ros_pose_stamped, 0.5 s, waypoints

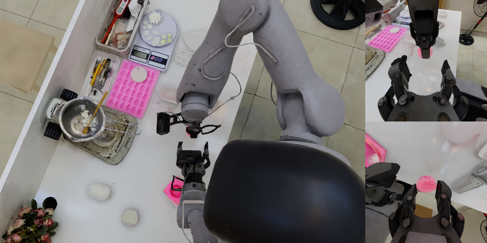R 252 -171 93, -7 20 -98, 33 -92 -21, 49. L 235 -122 106, 31 -89 -34, -94 -33 0, 79. Camera 228 9 1235, 6 -17 -98, -94 -33 0
right_pose: {position: {x: 0.2520, y: -0.1714, z: 0.0932}, orientation: {x: -0.980, y: -0.169, z: 0.020, w: 0.105}}
right_gripper: {position: 0.0489}
left_pose: {position: {x: 0.2348, y: -0.1220, z: 0.1063}, orientation: {x: 0.668, y: -0.474, z: 0.470, w: 0.330}}
left_gripper: {position: 0.0795}

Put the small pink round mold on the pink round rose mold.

right_pose: {position: {x: 0.2509, y: -0.1710, z: 0.0927}, orientation: {x: -0.980, y: -0.169, z: 0.021, w: 0.106}}
right_gripper: {position: 0.0366}
left_pose: {position: {x: 0.2514, y: -0.1703, z: 0.0967}, orientation: {x: 0.667, y: -0.474, z: 0.470, w: 0.331}}
left_gripper: {position: 0.0782}
